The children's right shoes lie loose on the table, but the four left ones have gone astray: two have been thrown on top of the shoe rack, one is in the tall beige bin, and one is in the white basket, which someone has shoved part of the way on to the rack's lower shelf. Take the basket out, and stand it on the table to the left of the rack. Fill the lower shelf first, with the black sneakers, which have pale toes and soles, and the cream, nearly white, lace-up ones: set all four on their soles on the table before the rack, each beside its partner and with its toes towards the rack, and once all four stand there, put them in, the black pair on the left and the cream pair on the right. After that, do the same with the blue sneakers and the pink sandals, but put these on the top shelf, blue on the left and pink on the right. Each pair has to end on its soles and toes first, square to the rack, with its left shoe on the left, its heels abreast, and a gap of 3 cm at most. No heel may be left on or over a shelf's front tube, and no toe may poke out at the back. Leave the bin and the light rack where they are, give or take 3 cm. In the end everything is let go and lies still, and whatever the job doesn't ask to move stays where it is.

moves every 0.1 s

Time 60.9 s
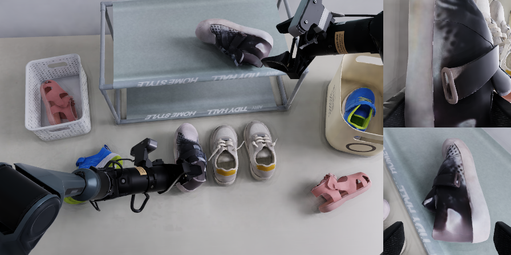C565 R541645368433562540543489590084 L498703315573561529563422505066

L503497506
L502497505
L502497505
L502497505
L502497505
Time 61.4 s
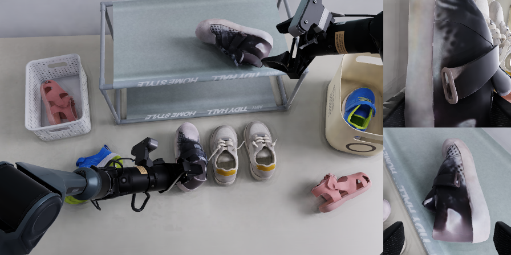C565 R541645368433562540543489590084 L499703316574561529563422505066

L501498504
L501498503
L501498502
L500498501
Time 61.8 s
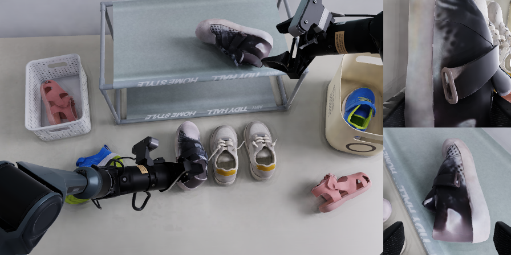C565 R541645368433562540543489590084 L499703316574561529563422503066

L500498501
L500498501
hold
R500500500500500500515 L500499500501500500523
R500500500500500500515 L500499500501500500523
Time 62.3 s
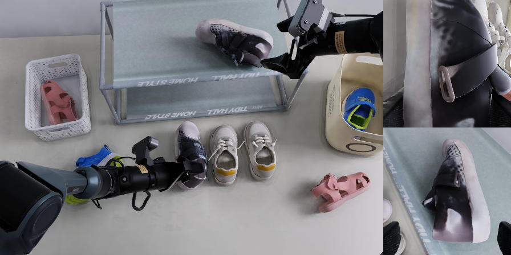C565 R541645368433562540543489590094 L499703316574561530563422503077

R500500500500500500508 L500499500501500500518
L501499499
hold
hold
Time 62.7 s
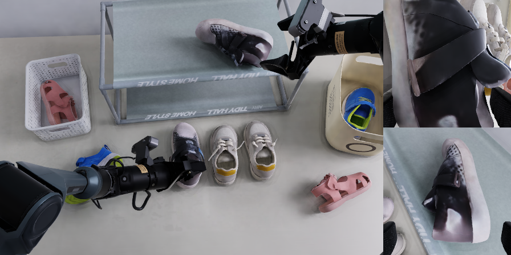C565 R541645368433562540543489590098 L499703317574561530563422503087

hold
L485498496
L471497493
L474499492
L474492490500501501500
